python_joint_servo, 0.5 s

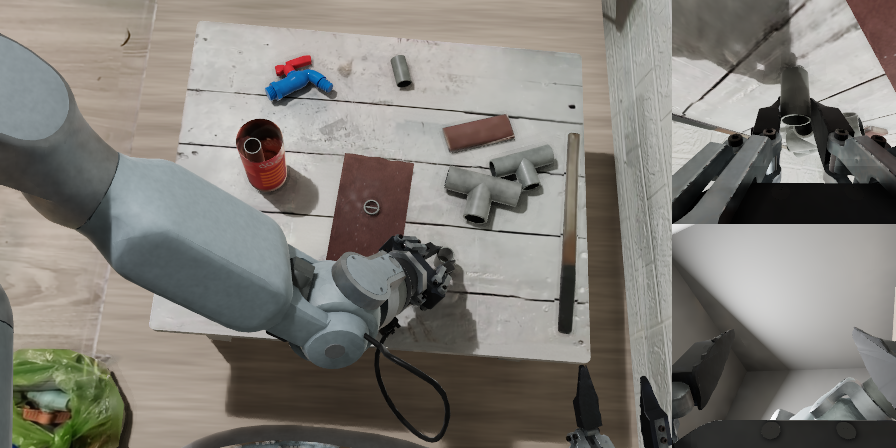R joints -130 65 39 121 113 -19 -56, 238 -245 522, 92 27 28, 19 33 -93, 85. L joints 153 76 -79 -108 70 4 43, 401 -113 289, 45 -45 -77, 71 71 0, 21. Camera 129 -3 1239, 30 3 -95, 11 -99 0
right.servo_j([-2.270, 1.135, 0.673, 2.111, 1.972, -0.335, -0.977])
right.gripper.move(0.085)
left.servo_j([2.677, 1.325, -1.380, -1.891, 1.220, 0.077, 0.755])
left.gripper.move(0.021)

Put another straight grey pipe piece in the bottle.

left.servo_j([2.606, 1.208, -1.411, -2.076, 1.129, 0.125, 0.915])
left.gripper.move(0.000)
